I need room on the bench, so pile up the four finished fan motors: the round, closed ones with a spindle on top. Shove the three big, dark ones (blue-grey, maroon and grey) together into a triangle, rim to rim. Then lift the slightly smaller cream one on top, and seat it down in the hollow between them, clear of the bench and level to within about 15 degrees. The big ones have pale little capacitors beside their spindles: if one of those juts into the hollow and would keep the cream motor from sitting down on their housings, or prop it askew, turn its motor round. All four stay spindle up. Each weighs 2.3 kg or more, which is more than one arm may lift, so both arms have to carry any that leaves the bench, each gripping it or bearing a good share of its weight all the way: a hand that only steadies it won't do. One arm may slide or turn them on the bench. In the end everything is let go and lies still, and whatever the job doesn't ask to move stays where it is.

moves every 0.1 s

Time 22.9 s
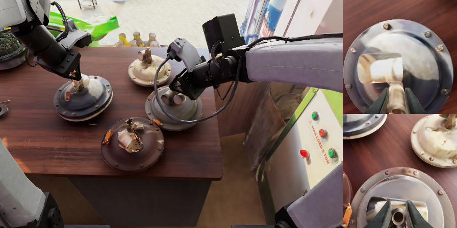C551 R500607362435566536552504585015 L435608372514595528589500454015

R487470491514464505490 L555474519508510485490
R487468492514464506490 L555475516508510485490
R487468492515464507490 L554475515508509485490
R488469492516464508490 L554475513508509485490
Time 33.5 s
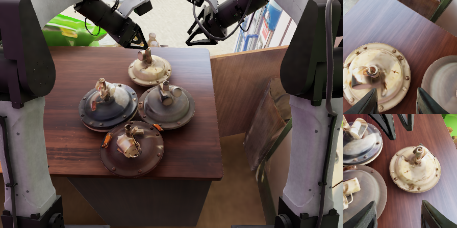C551 R513588389425564515518499598044 L482597397562574526549489413038

R547470549495541501505 L517499542517524488500
R548467551497542501505 L503498521512514494500
R535470537499531501500 L493493507508505499500
R522481520498520500500 L489491508507502500500
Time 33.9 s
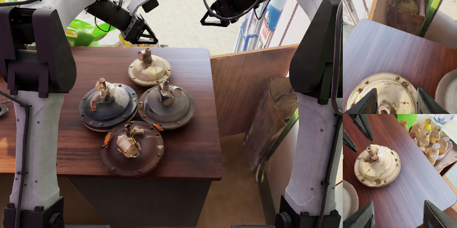C551 R524582402433565536549502587049 L488597403574565520532492406038

R512489509498512500500 L487497508505499502500
R508489507501508499500 L486498509505499503500
R507490506502506499500 L487501507503498503500
R507490506502505499500 L491502506502498502500
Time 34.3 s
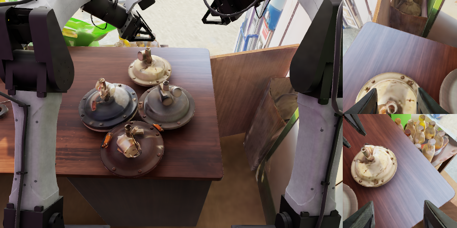C551 R525582403435566539554504584049 L485596404574564522532496405038

R506490504502504499500 L495504503
R504490503503502500500 L498504502
R503494501 L498504501
R503495500 L499503500
